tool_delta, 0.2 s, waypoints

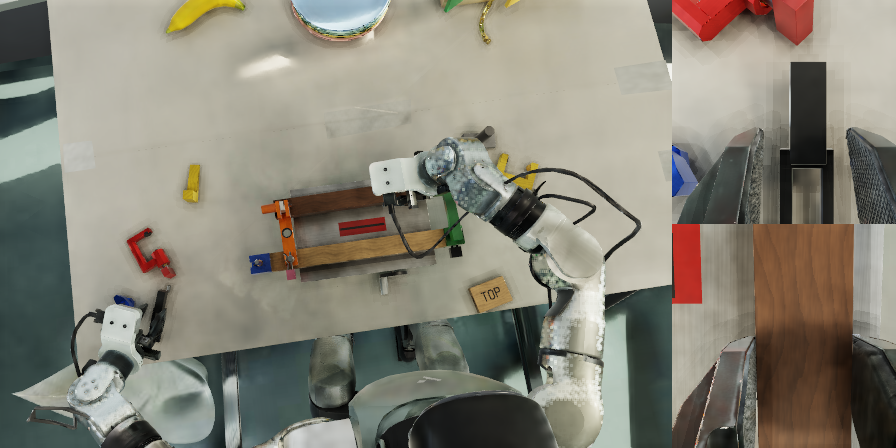R 99 750 173, -42 91 -6, -15 -1 99, 30. L -310 792 -26, 17 72 67, 97 -1 -24, 29. Camera 833, 0 99 16, 100 0 0

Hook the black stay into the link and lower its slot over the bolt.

R500500500500500500470 L498500508501499500501
